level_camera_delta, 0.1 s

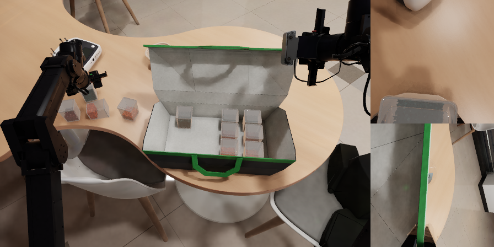R 261 433 529, -43 59 69, 6 -74 67, 5. L -387 654 628, -19 85 49, 94 0 35, 49. Camera 704, -3 82 57, 100 4 0

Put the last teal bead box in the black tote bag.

R500500500500500500495 L529439474502505500486
